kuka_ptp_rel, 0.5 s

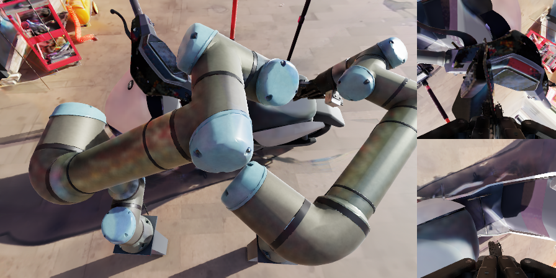R joints 49 -105 94 -76 -58 -38, 453 -328 981, 31 44 -84, -4 89 45, 0. L joints 5 -89 58 -29 -42 -77, 358 -7 1151, 72 40 -57, 7 78 63, 8. Camera -133 -32 1568, 54 4 -84, 6 -100 -1

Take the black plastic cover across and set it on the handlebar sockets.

R: GRIP(0.1)
L: PTP_REL {A1 -2.77, A2 -5.04, A3 2.84, A4 12.09, A5 -1.01, A6 -17.26}
L: GRIP(0.0)
